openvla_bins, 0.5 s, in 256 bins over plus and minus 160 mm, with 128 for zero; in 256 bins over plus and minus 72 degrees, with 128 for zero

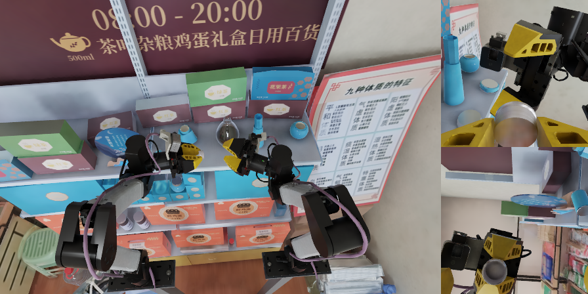R 21 17 841, -92 -32 23, 4 50 87, 87. L -71 26 808, 98 -15 11, 18 68 -71, 27. Camera 867, -3 -57 -82

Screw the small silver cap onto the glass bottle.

134 122 144 158 151 133 254 119 125 105 99 105 120 0
